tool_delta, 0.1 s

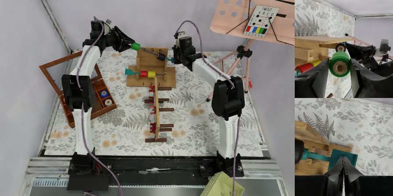R 168 764 703, -18 58 80, 98 0 22, 0. L -86 668 718, 70 38 61, 46 -89 2, 37. Camera 896, 1 87 50, 100 -1 0

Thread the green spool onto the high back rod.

R489500499500496500500 L500500500500500500485
